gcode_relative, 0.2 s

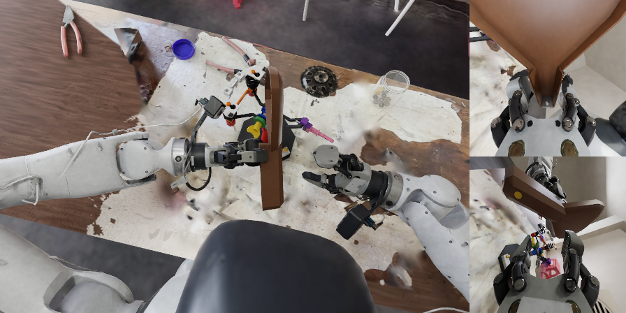R 365 -92 295, 8 100 4, 45 -7 89, 61. L 360 16 318, 24 -97 6, -41 -4 91, 61. Camera 159 27 868, 31 7 -95, 22 -98 0

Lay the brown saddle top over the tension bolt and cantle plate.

T1 G91 G1 X-4.6 Y4.6 Z1.1 A-0.2 B-8.3 C0.2 S61.7
T2 G91 G1 X0.0 Y0.0 Z0.0 A0.0 B0.0 C0.0 S20.1
